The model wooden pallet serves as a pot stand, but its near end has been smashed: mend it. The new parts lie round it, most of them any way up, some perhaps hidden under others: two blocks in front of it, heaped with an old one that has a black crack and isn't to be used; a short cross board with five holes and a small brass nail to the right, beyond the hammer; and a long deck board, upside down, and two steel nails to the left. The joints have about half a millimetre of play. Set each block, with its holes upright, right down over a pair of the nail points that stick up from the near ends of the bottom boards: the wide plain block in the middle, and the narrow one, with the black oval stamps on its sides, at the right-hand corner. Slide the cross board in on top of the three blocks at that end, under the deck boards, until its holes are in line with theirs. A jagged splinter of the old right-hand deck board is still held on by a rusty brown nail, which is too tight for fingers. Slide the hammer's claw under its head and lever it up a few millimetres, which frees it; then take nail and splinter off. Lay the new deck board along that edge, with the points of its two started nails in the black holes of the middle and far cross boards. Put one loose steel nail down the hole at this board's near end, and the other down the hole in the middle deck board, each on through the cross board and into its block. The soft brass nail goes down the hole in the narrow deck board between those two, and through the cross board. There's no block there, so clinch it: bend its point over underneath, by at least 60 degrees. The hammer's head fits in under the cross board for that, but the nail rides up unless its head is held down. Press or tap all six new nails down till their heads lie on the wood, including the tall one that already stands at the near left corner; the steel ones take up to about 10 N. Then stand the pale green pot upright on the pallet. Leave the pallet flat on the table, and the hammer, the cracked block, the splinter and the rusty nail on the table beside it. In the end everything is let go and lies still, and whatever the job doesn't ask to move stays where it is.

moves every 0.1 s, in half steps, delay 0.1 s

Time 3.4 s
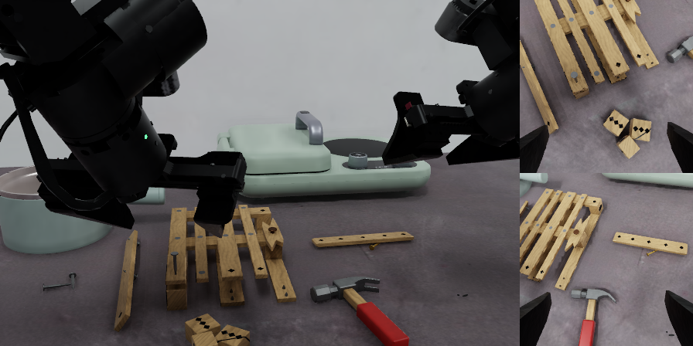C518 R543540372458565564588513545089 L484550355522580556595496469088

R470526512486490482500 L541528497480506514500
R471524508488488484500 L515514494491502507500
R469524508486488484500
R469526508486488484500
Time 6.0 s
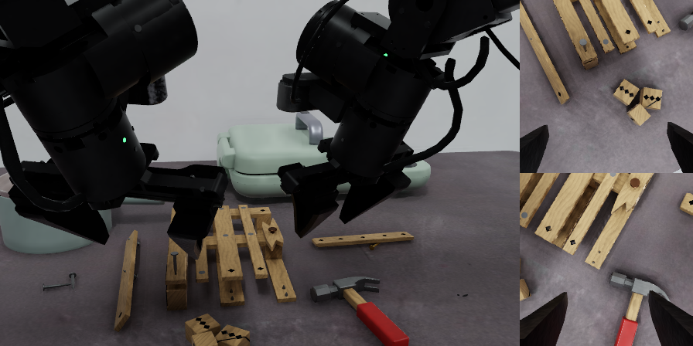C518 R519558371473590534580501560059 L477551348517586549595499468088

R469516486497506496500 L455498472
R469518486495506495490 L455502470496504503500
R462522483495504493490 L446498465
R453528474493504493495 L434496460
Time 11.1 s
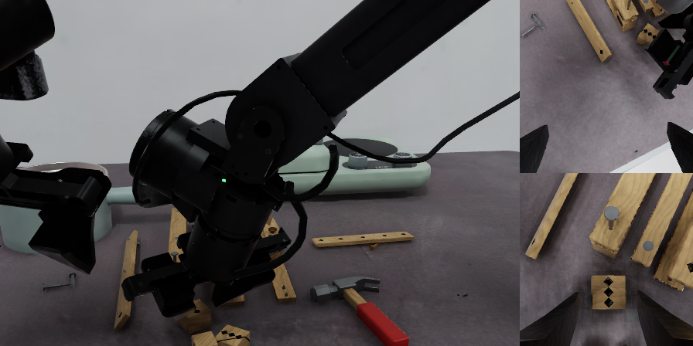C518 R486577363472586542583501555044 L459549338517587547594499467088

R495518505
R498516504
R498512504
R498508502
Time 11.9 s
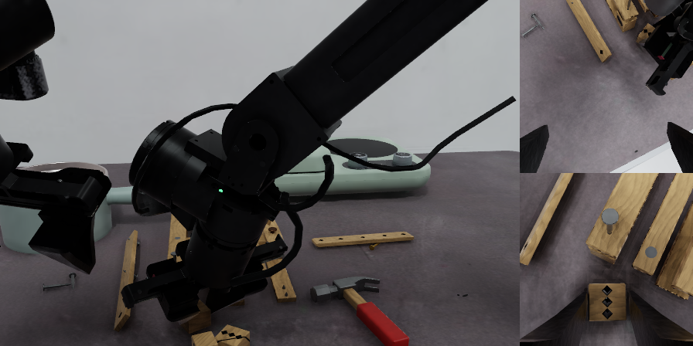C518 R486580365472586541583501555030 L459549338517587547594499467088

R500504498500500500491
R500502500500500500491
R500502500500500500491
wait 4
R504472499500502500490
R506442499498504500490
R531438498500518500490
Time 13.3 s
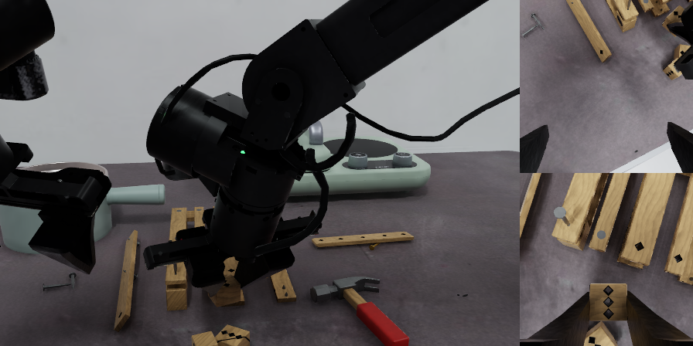C518 R494571364479587544591501542027 L459549338517587547594499467088

R561506499504538500490
R548506500504530500490
R534508502504520500490
R522512503504514500490
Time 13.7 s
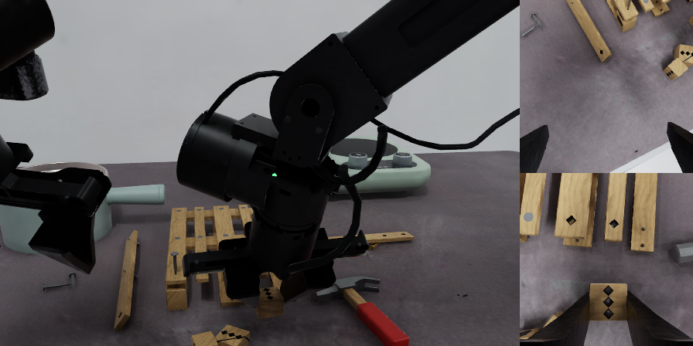C518 R506575362491588547598500519027 L459549338517587547594499467088

R516510504504512502490
R511508505504510502490
R511508505502508500490
R509504505502506500490
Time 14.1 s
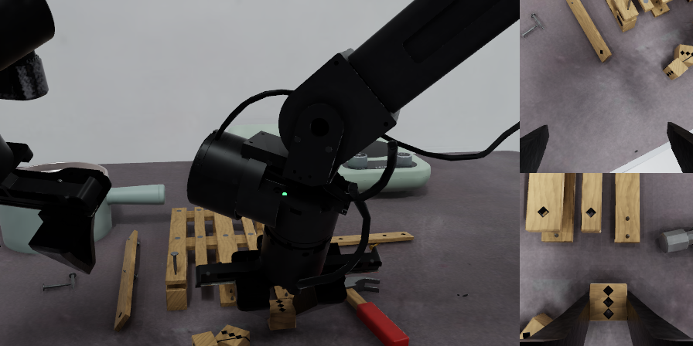C518 R509578362493588548599500513027 L459549338517587547594499467088

R507506505
R503508504
R503508504
R503504504
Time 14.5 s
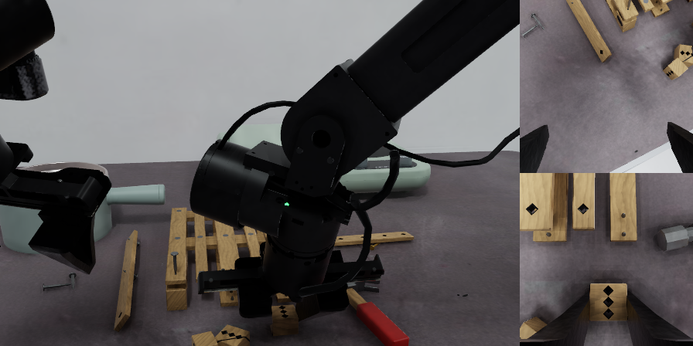C518 R509580362494587548599501512027 L459549338517587547594499467088

R504504500
R504504500
R504504499
R504504499
R504504499
R504504499
R504504499
R504504499498502498515
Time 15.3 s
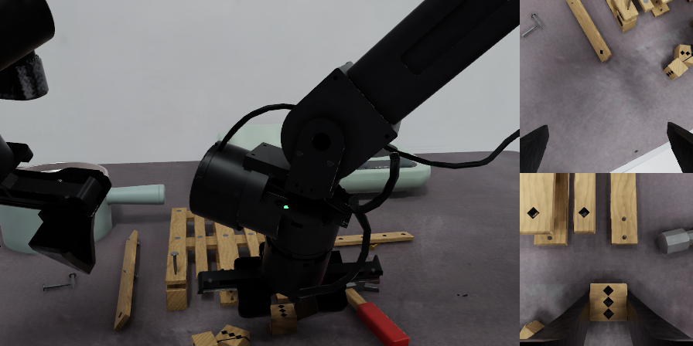C518 R509580363493587550599501512027 L459549338517587547594499467088

R504504499498502498515
R504500500500502500511
R502496502
R500496502
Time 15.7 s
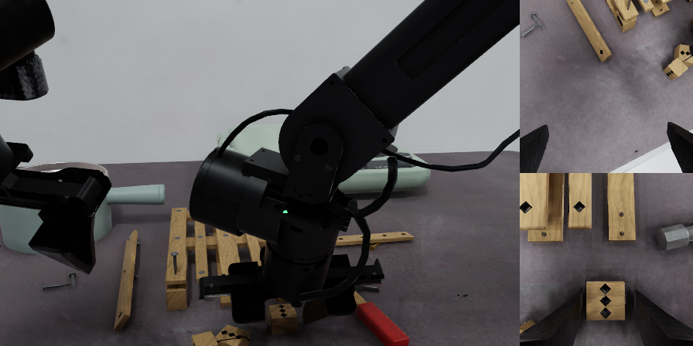C518 R510581363495587549599500511041 L459549338517587547594499467088

R500496502
hold
hold
hold
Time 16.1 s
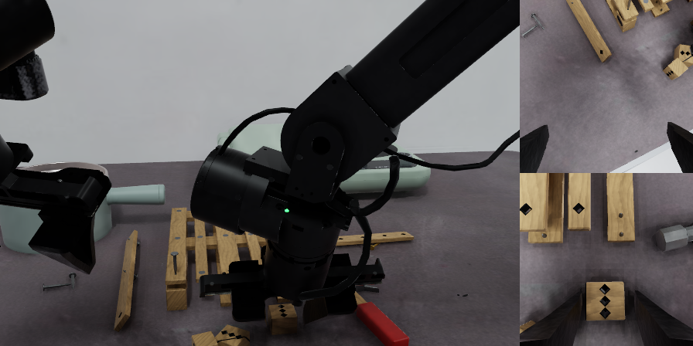C518 R510581363494587549599500511041 L459549338517587547594499467088

R501474488
R503450476504500500500
R503462474520500500500
R505490478534502500500
R505504491526502499500
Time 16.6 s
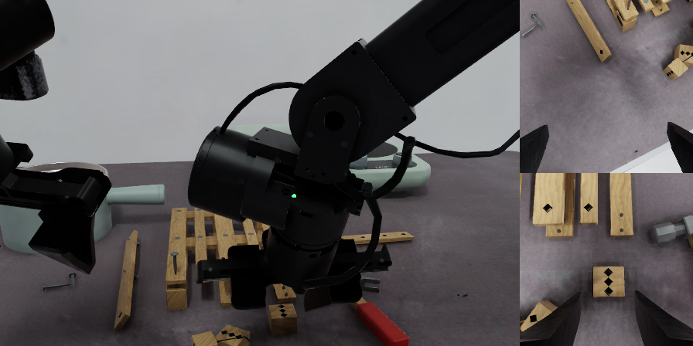C518 R509574359493585553599502511041 L459549338517587547594499467088

R500502498526502503500
R500502496528502503500
R499504492528502503500
R499502494528504503500
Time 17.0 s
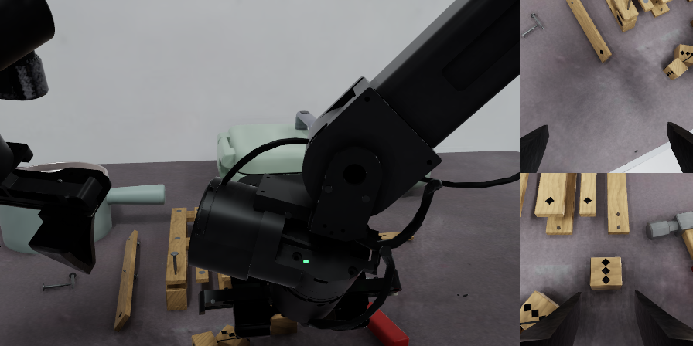C518 R510576356492573568599500511041 L459549338517587547594499467088

R501504492530502504500
R501504490530502502500
R500500496520502502500
R502498502510502501500
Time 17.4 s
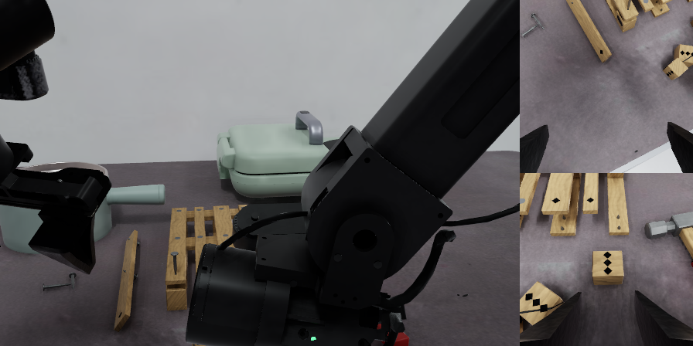C518 R510577355492560580599500510041 L459549338517587547594499467088

hold
hold
hold
R501508510
R500514518502498498500
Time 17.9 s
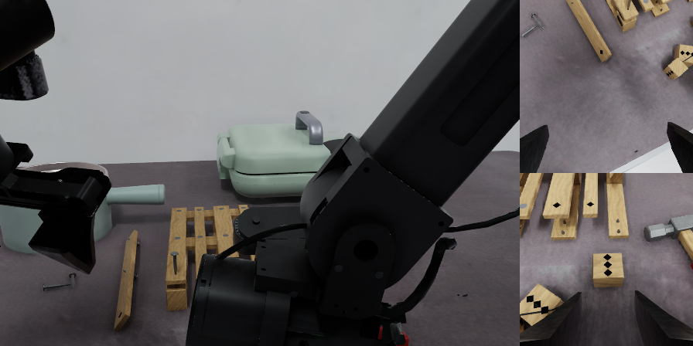C518 R510577355492558581600501510041 L459549338517587547594499467088

R498514520
R496510518
R497508512
R499510510
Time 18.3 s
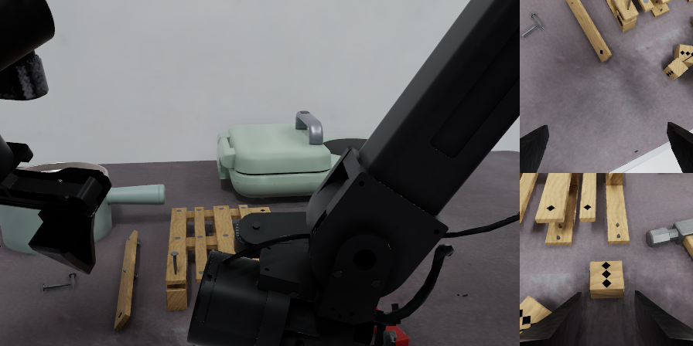C518 R510579359492557582600501510041 L459549338517587547594499467088

R499510510498496500500
R497510512
R495508507
R496506503
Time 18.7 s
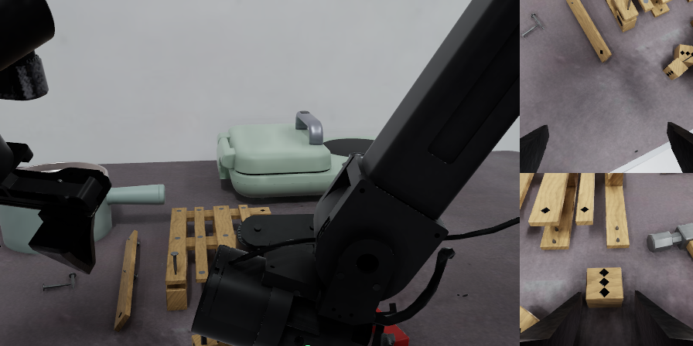C518 R510580361491557582599501510041 L459549338517587547594499467088

R498508500
R498506498
R498504498498498498476
R498504498498498498476
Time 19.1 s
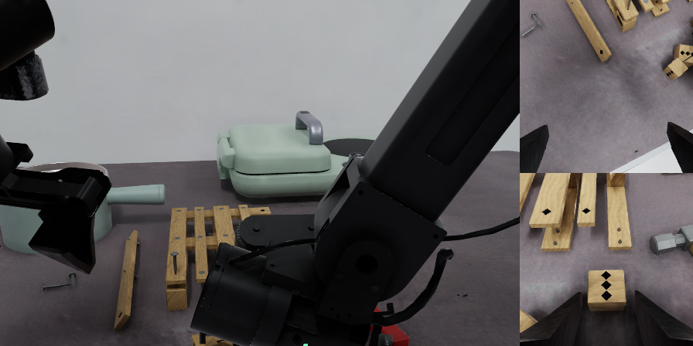C518 R509580361491557582599501511041 L459549338517587547594499467088

R498504498498498498487
R498504498498498498491
R498504498498500500491
R498504498498500500491
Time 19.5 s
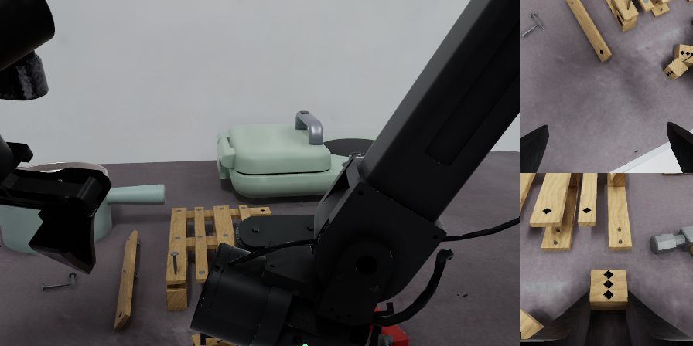C518 R509580362491557582599500511026 L459549338517587547594499467088

R500504498
R500504498
R498504498
R500502498
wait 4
L511508526498490500467
L520518553496480500467
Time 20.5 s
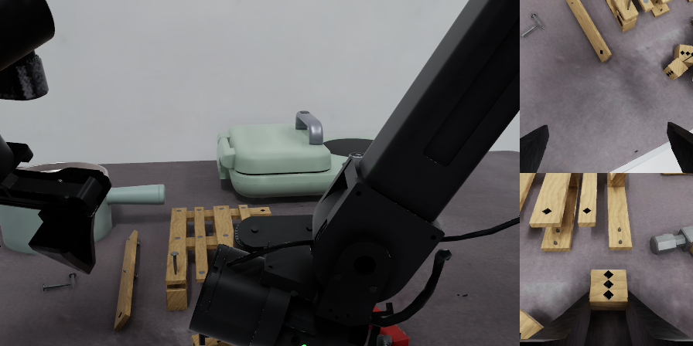C518 R509580362491556582599500511026 L460550339516587547595499468081

L524520565496474498481
L526516568499472496464
L527516572498470498467
L524516567498472498481
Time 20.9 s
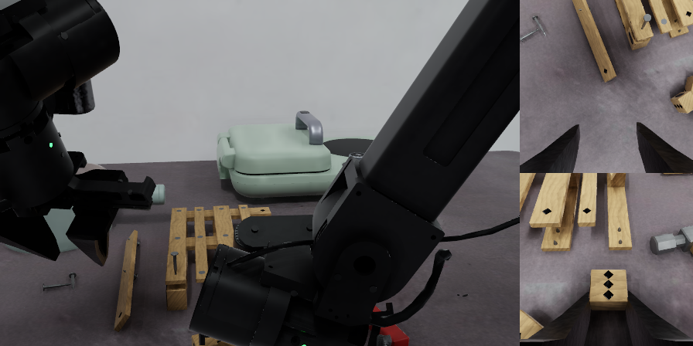C518 R509580362491556582599500511026 L464555350509589544598499483034

L524516567498472498480
L524518569496470498483
L522518567496472498493
R494480499 L520518565496472500495
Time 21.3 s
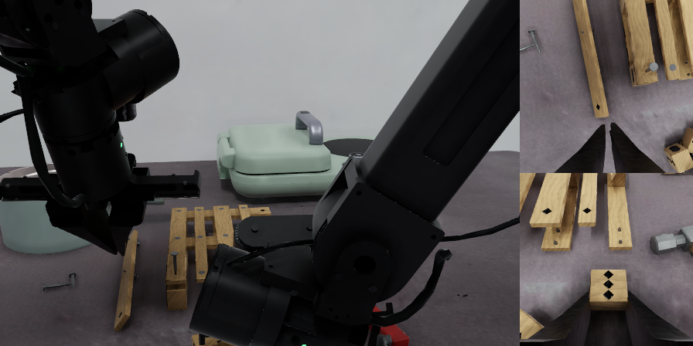C518 R509580362491557582599500511026 L469559362502591541600498500005

R490460501 L522520569496470500500
R491446505 L520520565496472500500
R469458520510504499490 L517520561496472501500
R448480530512504499490 L517520561496472501500
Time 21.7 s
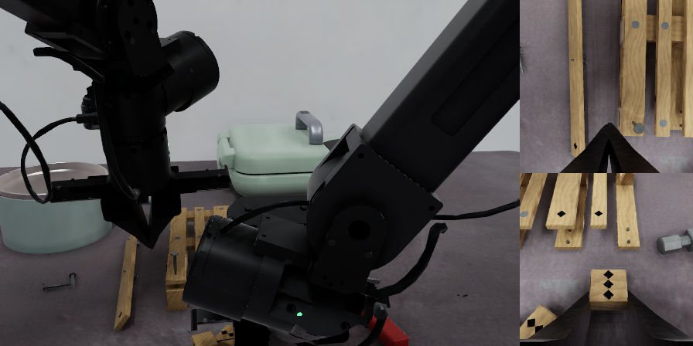C518 R507577360489562578599502513027 L474563375496592538599497517000

R444492531512504499490 L513522554494474503500
R460488527514504498490 L506518537496480503500
R481492526512502497490 L503522525496486503500
R497498528512502497490 L502524520498488504500
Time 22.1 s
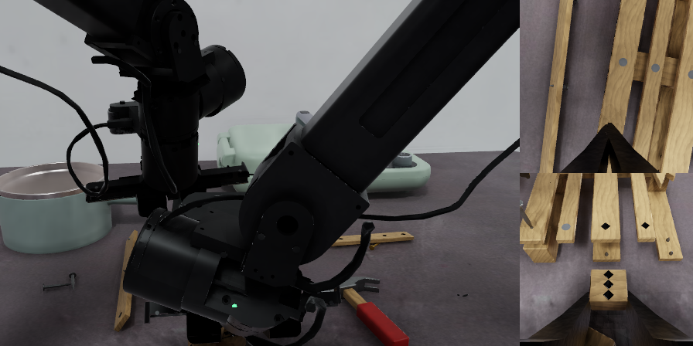C518 R497578363489562578599502512026 L478567384492593535595497530000

R501502528512502497490 L502526520498488504500
R505502523511502495490 L500518516500492502500
R508498515509504493490 L497516506
R511496511509504493490 L496516498
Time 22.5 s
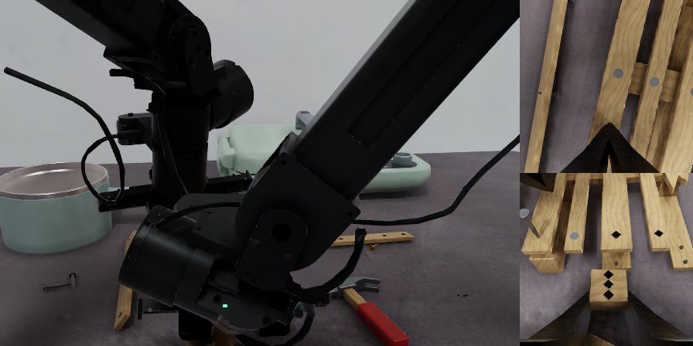C518 R495578365487560579599505513026 L479570387490594533594498535000

R513496512509504493490 L495520493
R513496512509504493490 L497518492
R513496512509502493490 L497520490
R511496509507502493490 L498524486
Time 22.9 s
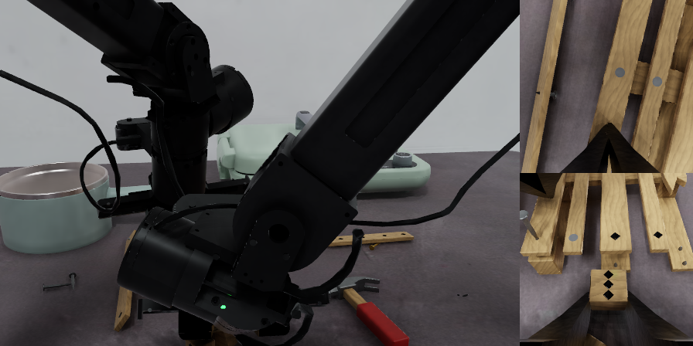C518 R495578366488559580599504512026 L478571386490593535594497535000

R507498507505502495490 L498524486494498503500
R505498505 L497522488492500503500
L496522487492500503500
L496522485492500503500
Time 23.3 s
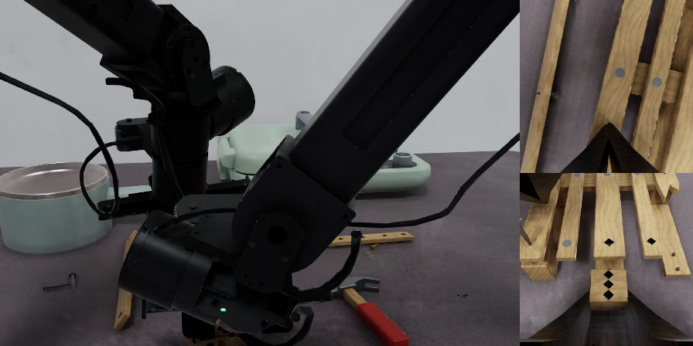C518 R496578367490558581599502511026 L478571386489592537593497536000

L496522487492500503500
L496522487492500503500
L497522488492500503500
L496522487492500503500
L496522485490500503500
R500502504 L498522486490500503500
R499504508502498498490 L496522485492500503500
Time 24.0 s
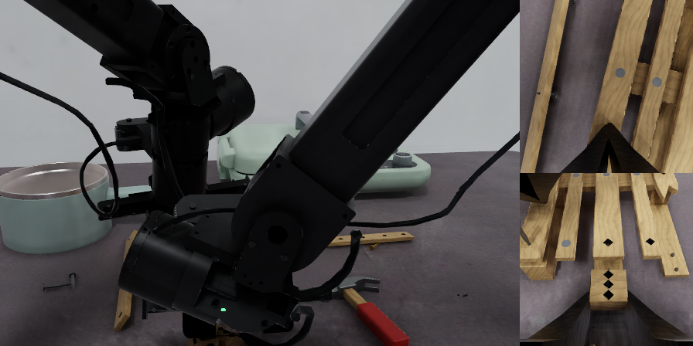C518 R496578367490558581599501511026 L478571386489592537593497536000

R499504512 L496522487492500503500
R500504514 L496522487492500503500
R501500510 L496522487492500503500
R498498502 L496522485492500503500
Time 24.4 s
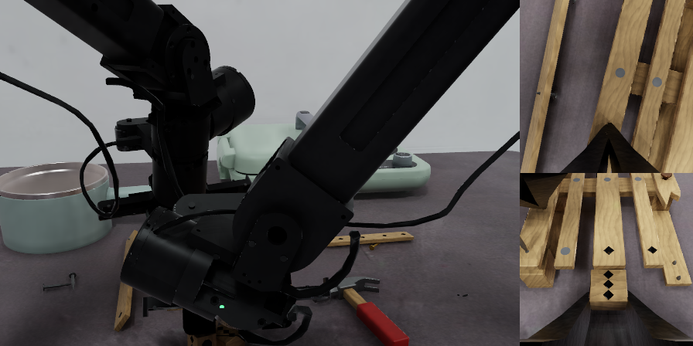C518 R496578369490556582599500511026 L478571386489592537593497536000

R500494500 L498522486492500503500
R500492500 L497522488492500503500
R499494506 L496522487490500503500
R496494514 L496522485490500503500
